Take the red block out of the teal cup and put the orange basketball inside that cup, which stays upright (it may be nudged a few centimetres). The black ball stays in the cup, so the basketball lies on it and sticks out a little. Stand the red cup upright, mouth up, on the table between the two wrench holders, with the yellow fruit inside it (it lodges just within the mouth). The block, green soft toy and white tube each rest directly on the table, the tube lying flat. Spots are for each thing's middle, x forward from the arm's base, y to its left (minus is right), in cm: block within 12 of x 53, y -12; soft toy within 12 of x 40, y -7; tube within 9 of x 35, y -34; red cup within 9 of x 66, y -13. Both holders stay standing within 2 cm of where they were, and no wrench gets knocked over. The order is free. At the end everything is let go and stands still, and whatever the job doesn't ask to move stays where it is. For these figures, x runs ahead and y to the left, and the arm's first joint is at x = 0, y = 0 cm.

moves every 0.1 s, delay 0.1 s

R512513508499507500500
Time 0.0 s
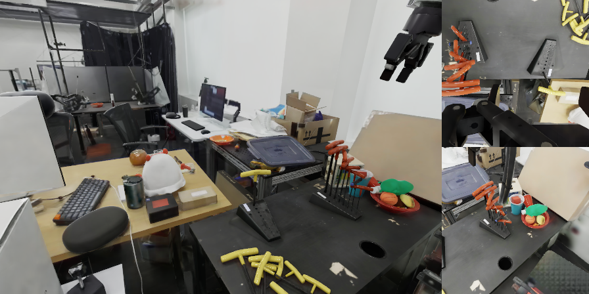C521 R613514400482597516413492452087e674438280

R524527517498514501500
R538542527497522501500
R548553535497527501500
R552557538496529501500
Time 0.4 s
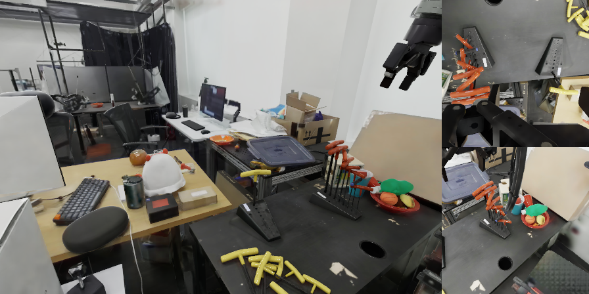C521 R621523405483597516406489467087e672436284

R553559539496530501500
R552558539496531501500
R551558539496531501500
R550558539496531501500
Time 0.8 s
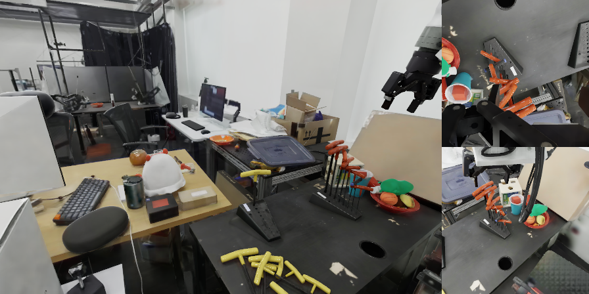C521 R635538414486598517401487493087e666434293

R549558540496531502500
R550557542496531502500
R551556545496532502500
R552556546496532501500
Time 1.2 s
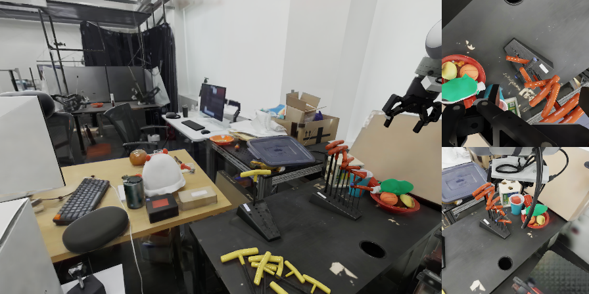C521 R651557424489598516405485527087e660434312

R552557547496531501500
R553558548496531500500
R553559548495531500500
R554560549495531500500
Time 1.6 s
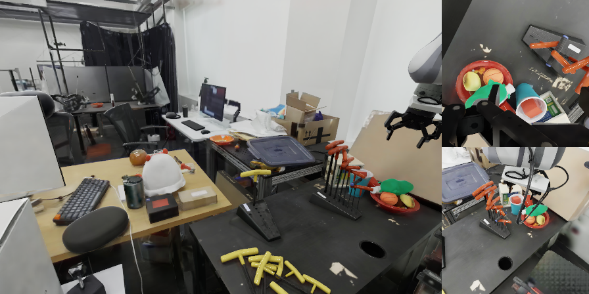C521 R664571433492599515416485552087e655438329

R554561549496531501500
R554561550496531501500
R553562549496531501500
R551562549496531501500
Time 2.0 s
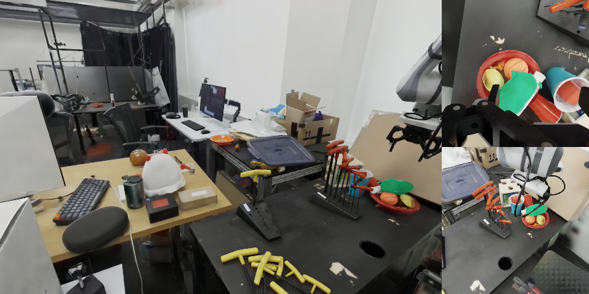C521 R680588443496599512436488576087e652449350

R549562549496531502500
R543556544496528503500
R537550541497524504500
R523534531498516504500
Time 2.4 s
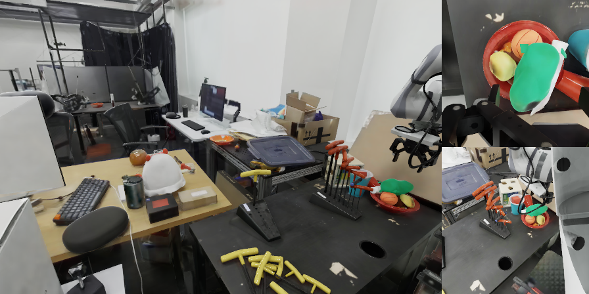C521 R695604453500600509461491592087e653465366

R511520522499509503500
R501508515500505503500
R496501511500503504500
R495498508500503504500
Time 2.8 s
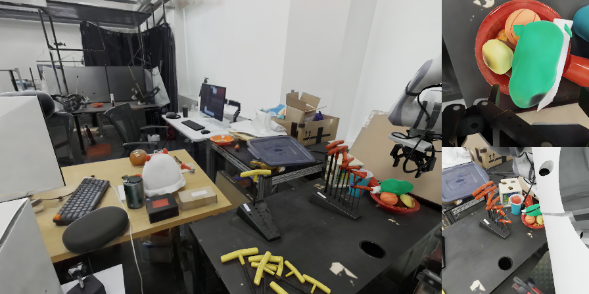C521 R700611458501600508469492595087e655474372

R496498506500502504500
R497499504500502503500
R497500503499502503500
R497500503499502503500
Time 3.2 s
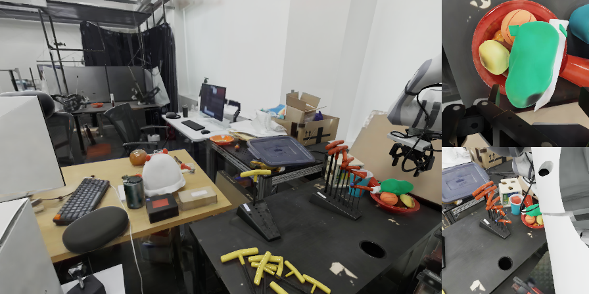C521 R700611459500600509470492595087e655474372

R498500503499502503500
R498500503500501503500
R498500503500501503500
R498500503500501503500
R498500503500501503500
R498500503500501503500
R498500503499501503500
R499500503
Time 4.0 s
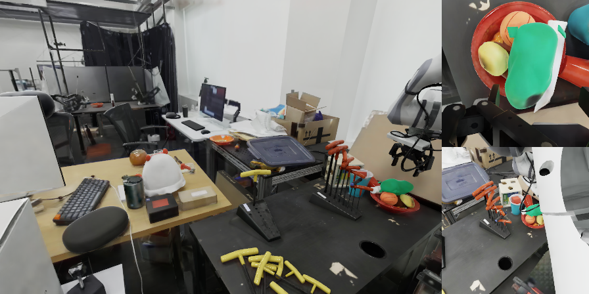C521 R699611459499600508471492595087e655474372

R500501502
R500501502
R499502501
R499502501
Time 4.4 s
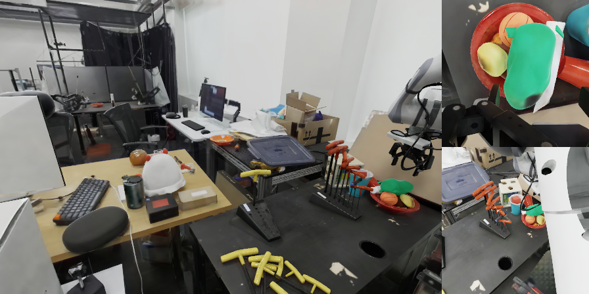C521 R699610460498600508471492595087e656475372

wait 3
R500515501
R500529501
R501537501
R503540502501500499500
R505537504
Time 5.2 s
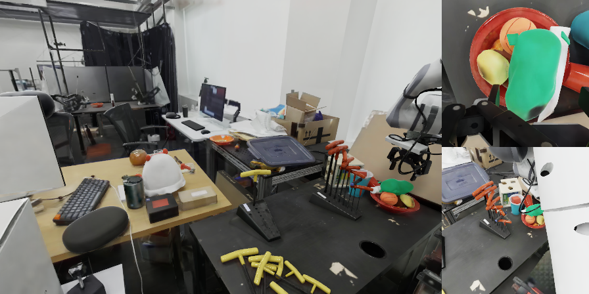C521 R698617459496600506473493596087e657478374

R505533505503499497500
R505528506503499497500
R505526506503498498500
R505520506502498498500
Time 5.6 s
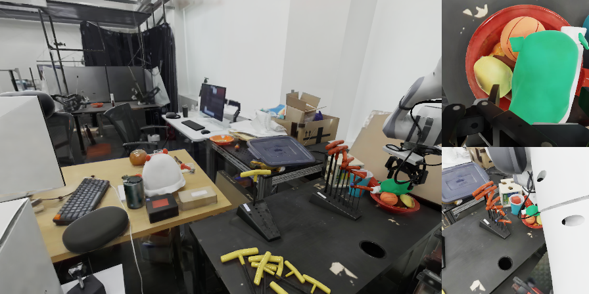C521 R698627458496600506474493596087e658485377

R505515506502498498500
R505508506503498498500
R504504506503498498500
R504501505503498498500
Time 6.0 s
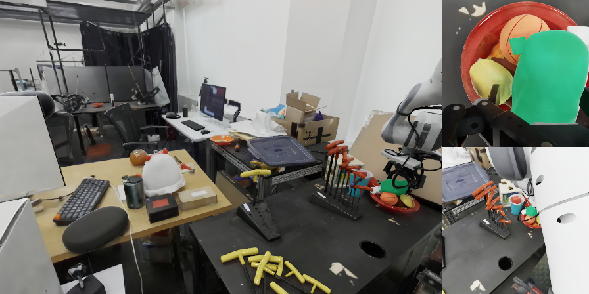C521 R698632459496600506474493596087e659489378

R504500504503498498500
R504500503502498498500
R504500503502498497500
R504500503502498497500
R504500502502498497500
R504500502502498497500
R504500502502498497500
R504500502502498497500
R504500502502498497500
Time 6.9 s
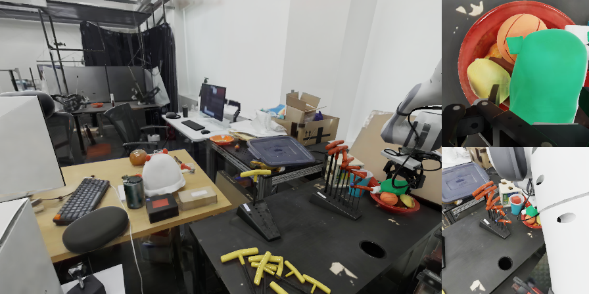C521 R699632460496600507474493596087e659490379

R503500501502498498500
hold
hold
R499500498
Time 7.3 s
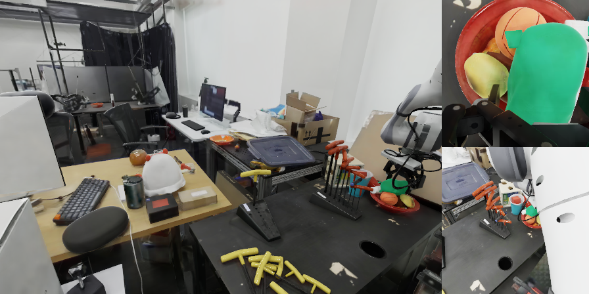C521 R700632460497600508473492596087e659490379

R499500498
R499500498
R499499497
R499499497
R499499497
R499499497
R499499497
R499499497
R499499497
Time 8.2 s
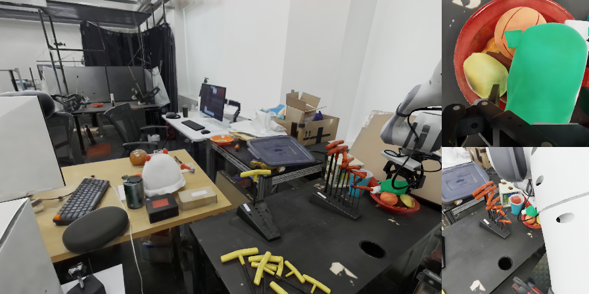C521 R699632460498600508472491596087e659490379

R499499498
R499498499
R499498499
R499497500
R499497500500500500460
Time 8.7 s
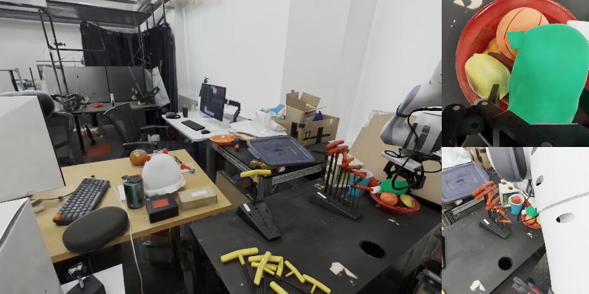C521 R699633460498600508472491596087e659490379

R499497500500500500460
R499497500500500500460
R499498499500500500460
R499498499499500500460
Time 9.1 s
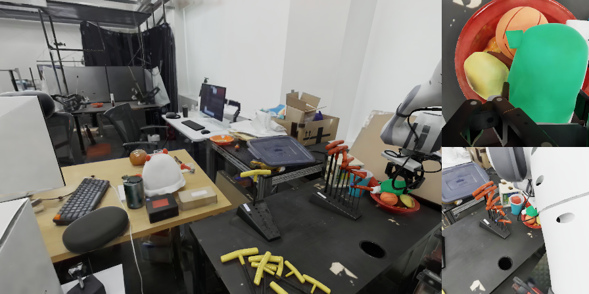C521 R700632460498600509472491596065e659490379

R499498498499500500460
R499498498499500500460
R499498498499500500460
R499498498
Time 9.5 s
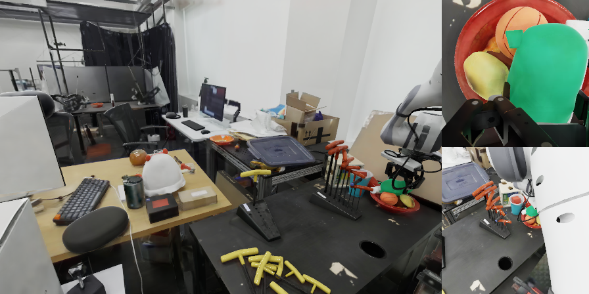C521 R699632460498600509472491596064e659490379

R499498498
R499498498
R499498498
R500498498
R500499498
R501499498
R501499498
R501499498
R501499498
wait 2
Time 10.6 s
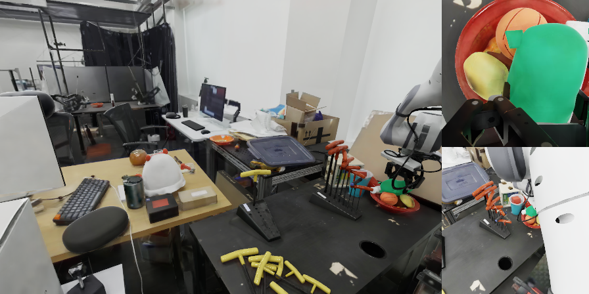C521 R699632460498600509472491596064e659490379

hold
hold
hold
hold
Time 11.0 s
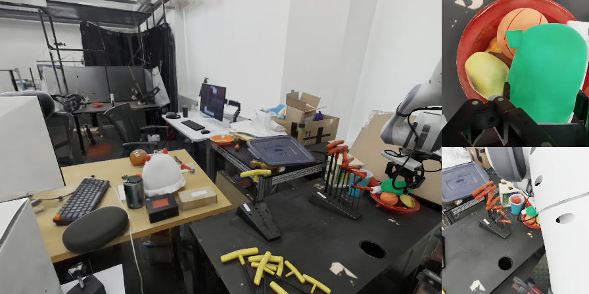C521 R699632460498600508472492596064e658489378

hold
R500482500
R500465500
R495447496
R489436491
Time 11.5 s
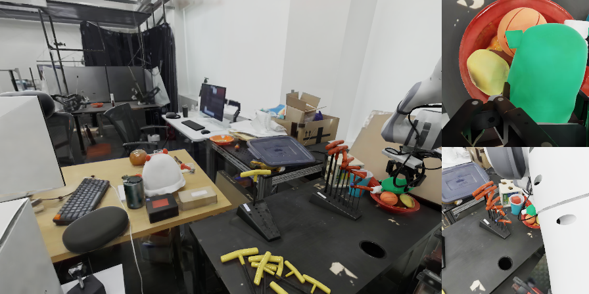C521 R700628460498600508472492596064e657486377

R472440475495499499490
R458447460491498497490
R446457449489497495490
R440465444488496494490
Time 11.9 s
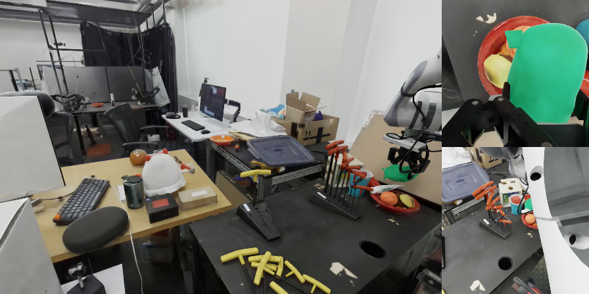C521 R693611454500600502471498596064e651473371

R439469442488496493490
R441470443488496494490
R443474444489496494490
R443476446489496494490
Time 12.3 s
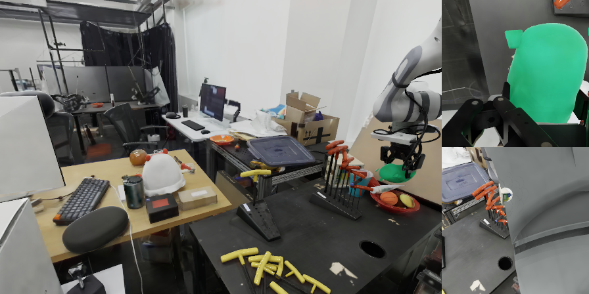C521 R674603437507599488467514594064e639461361

R442483448489496494490
R441489450489496494490
R440498453489496494490
R440505455490495493490
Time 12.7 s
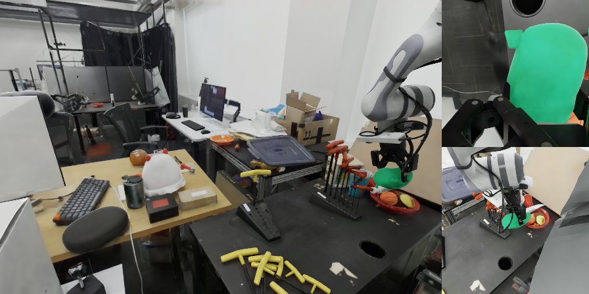C521 R655599420513596474465529589064e630455351

R441513459490495493490
R441520462490495494490
R441527465490495494490
R443534469490495493490
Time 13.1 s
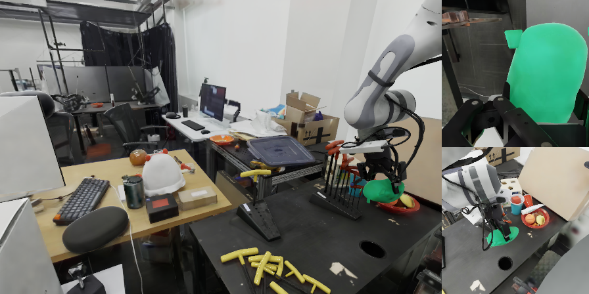C521 R637603403520590463464542583064e622455346

R443539471490496493490
R441542473489496493490
R438544475489496494490
R435546475489497494490
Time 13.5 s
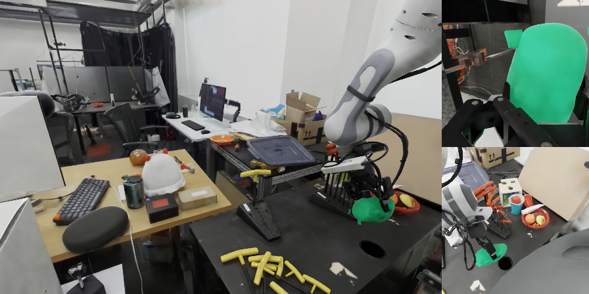C521 R621611388529583453463555575064e613461346

R437549477489497495490
R439552478489497495490
R452553487492498497490
R463553495495500498490
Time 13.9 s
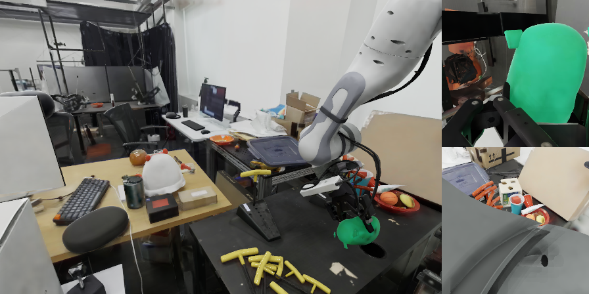C521 R605621377537575445464566566064e603472348

R475553503
R482552507
R485550509
R485550510499502503490
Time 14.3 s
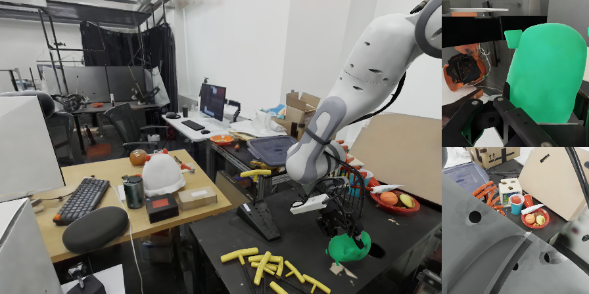C521 R601633374540572443466569564064e598483350

R485543510500502504490
R486537510500502504490
R486529510501502504490
R485522509501502505490
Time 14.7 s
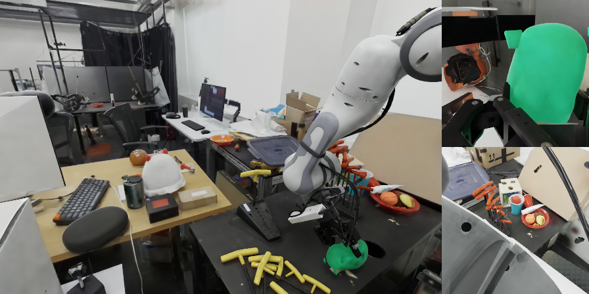C521 R601640374541571442467570563064e596491352

R485518509501502505490
R485516508501502505490
R486516508501502505518
R486516507501502505518
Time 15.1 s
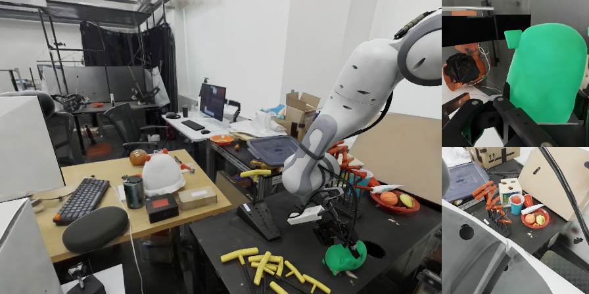C521 R600641375541571443466570563064e596492353

R487516507501502505518
R487516507501502505512
R487516507501502505500
R487516506501502505500
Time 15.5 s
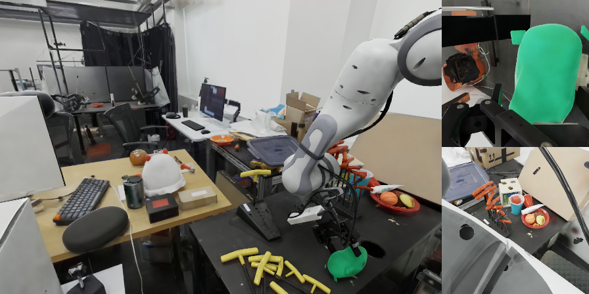C521 R600641375541571443466570563083e596492353

R487516506501502505500
R489515506501502504500
R491514506501501503500
R491513506501501503500
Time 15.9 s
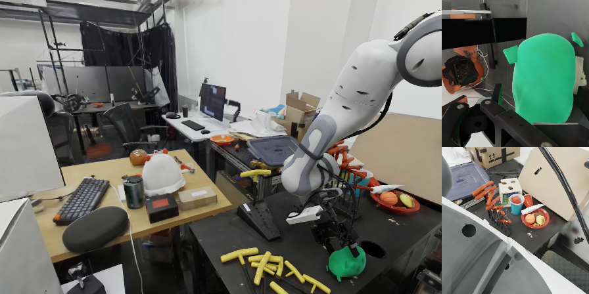C521 R599642375539572442466570563083e596493353

R492512505501501503500
R492512505501501503500
R492512505501501503500
R492512505501501503500
R492512505501501503500
R492511504501501503500
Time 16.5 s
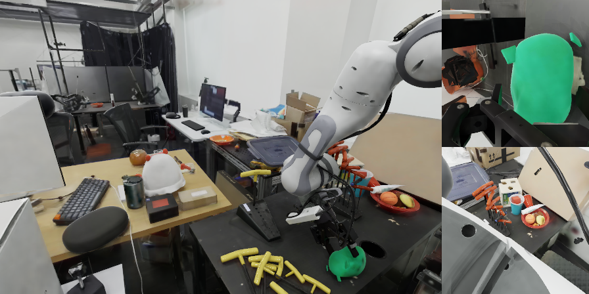C521 R599643375539572443466569564083e596493353

R494510504
R496507503
R497505502
R497504502
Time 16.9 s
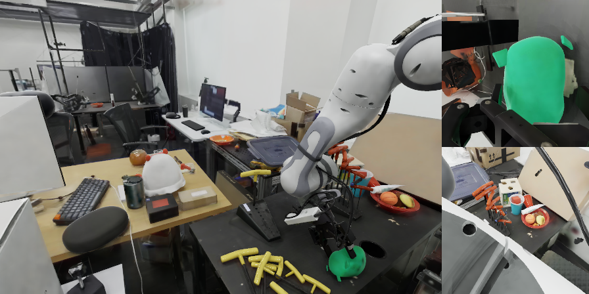C521 R598645376538573443466569564083e596494354

R497503501
R497503501
R498503501
R498503501
R498503501
R498503501
R498503501
R498503501
R499502501
hold
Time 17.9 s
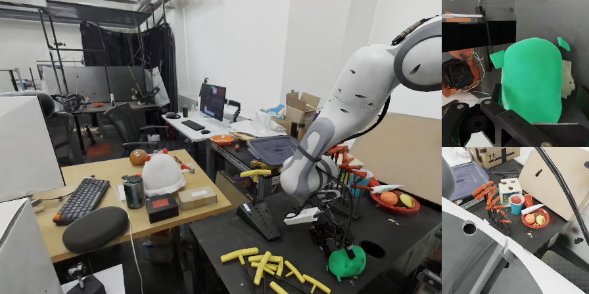C521 R597645376537573443466568565083e596495354

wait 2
R493488511
R486475521
R486460531
R490447536
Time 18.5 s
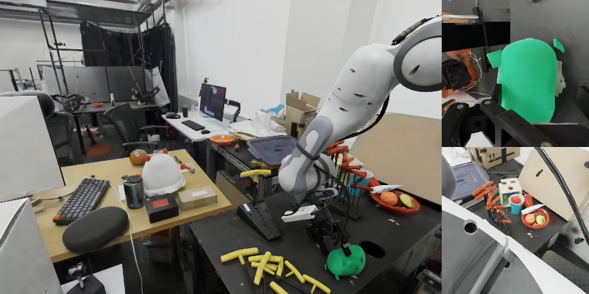C521 R594644379536574444465567565083e597494355

R516442537502501502500
R541442535506502504500
R563445529508502505500
R575447522510503506500
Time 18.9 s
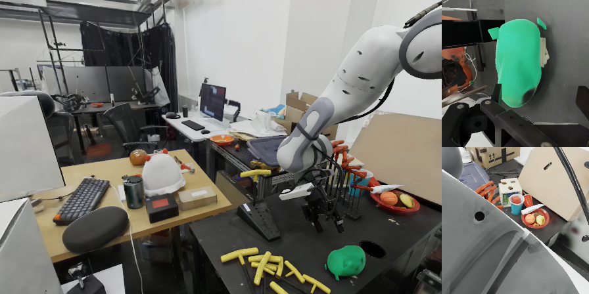C521 R596632393532578446464563569083e601488355

R577449516511503507500
R575450512511503507500
R573450511511502508500
R571451511511502508500
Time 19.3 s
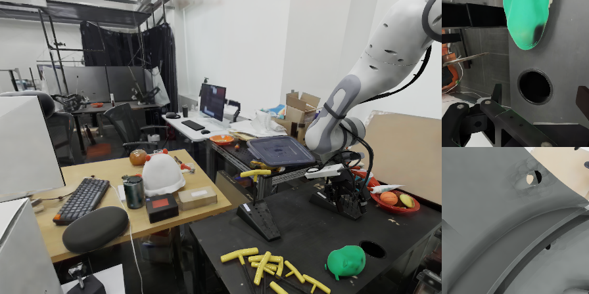C521 R618621404524585454464552578083e611474356

R569455514511502509500
R568459517512502509500
R567466522512502509500
R566471526512502509500
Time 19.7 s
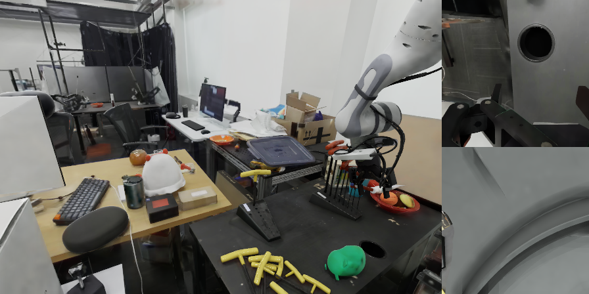C521 R642610414514593466464537586083e624462355

R563479531513503510468
R560485536513503510468
R556493541513503510470
R552499547513503510480
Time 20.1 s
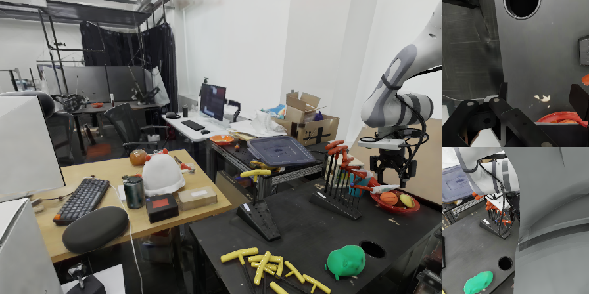C521 R661606424506597477465524591066e635459358

R547508554513503510489
R546516560512503510500
R544526563511503509500
R543532566511502508500
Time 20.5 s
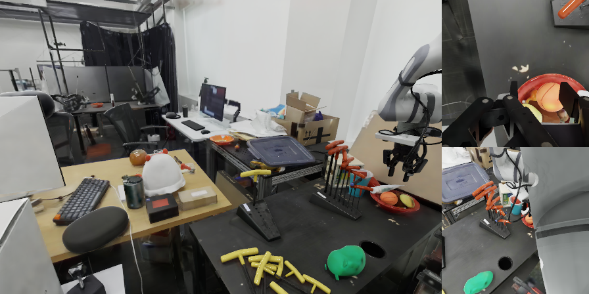C521 R677606439495599490468508594050e646463364

R542536568511502507500
R541537569512502507500
R536533564511502507500
R531529558510502506500
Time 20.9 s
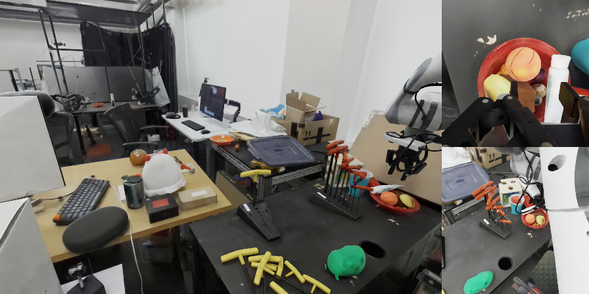C521 R691615457487599502472494596050e657476372

R518520541506500504500
R506512526503499503500
R496506515
R491501508
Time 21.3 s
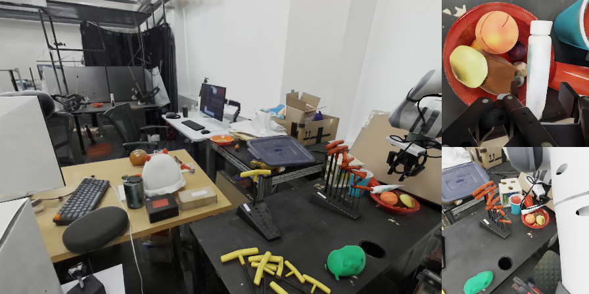C521 R699621467485598510475487596050e665486377

R491499504
R492498502
R493499500
R493499500
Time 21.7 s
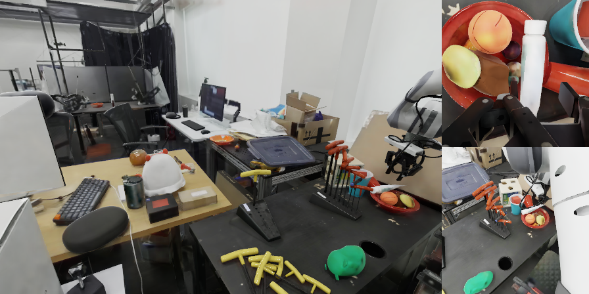C521 R699621469484598510475486596050e665487377

R493500499
R493500499
R493500499
R493500499
R493499499
R495499500
R497499500
R497500500
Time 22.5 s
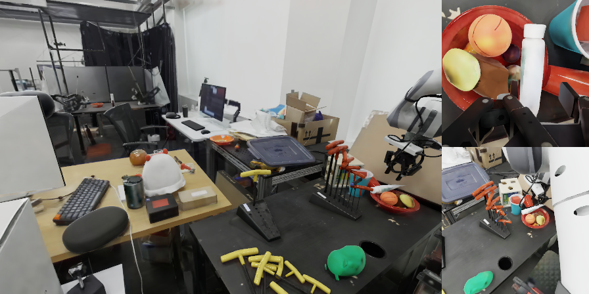C521 R698621469483598510474486596050e665487377

R498500500
R498500500
R498500500
R498500500
R498500499
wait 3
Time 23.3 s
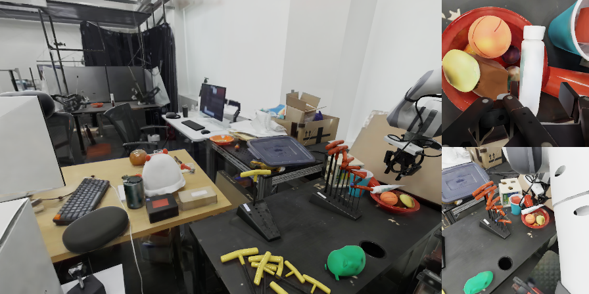C521 R697621469482598509474486596050e665488378

R496514501499500504500
R492527502498500508500
R491535503497500509500
R494538504498500508500
R496535506499500505500
